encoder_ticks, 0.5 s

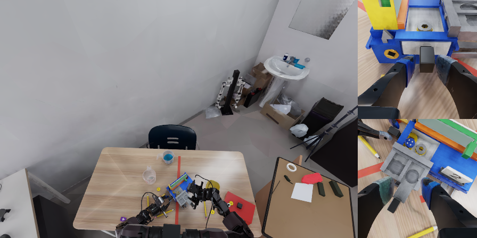R joints 21 46 -40 97 42 39 -32, 277 -74 142, 21 63 -75, 95 -32 -1, 31. L joints -19 -26 65 44 -25 -12 -44, 275 54 40, 64 -73 -26, -75 -66 0, 24. Camera -66 -15 1238, 67 3 -74, 5 -100 1
2283,2567,1596,3146,2522,2488,1686,31,1836,1748,2783,2553,1768,1906,1542,24

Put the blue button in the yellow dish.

2283,2567,1596,3146,2522,2488,1686,30,1836,1752,2783,2548,1769,1906,1537,0
